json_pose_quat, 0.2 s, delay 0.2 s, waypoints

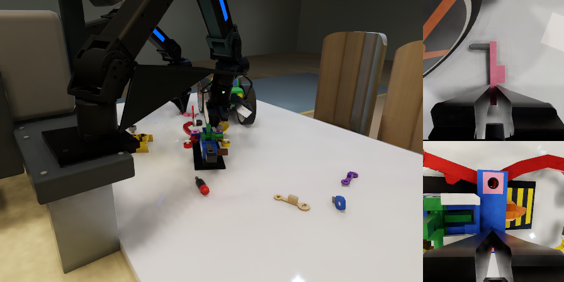R 383 -54 78, -2 27 -96, 49 84 23, 0. L 515 316 16, 10 -26 -96, -94 -35 0, 8. Camera -146 -737 383, 56 74 -37, 79 -61 0
{"right": {"position": [0.383, -0.054, 0.078], "rotation": [0.043, -0.251, -0.958, -0.130], "gripper": 0.000}, "left": {"position": [0.515, 0.316, 0.016], "rotation": [0.078, 0.814, -0.564, 0.116], "gripper": 0.008}}

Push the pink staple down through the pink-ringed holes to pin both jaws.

{"right": {"position": [0.379, -0.056, 0.106], "rotation": [0.073, -0.229, -0.961, -0.137], "gripper": 0.006}, "left": {"position": [0.515, 0.315, 0.070], "rotation": [0.087, 0.812, -0.568, 0.101], "gripper": 0.000}}
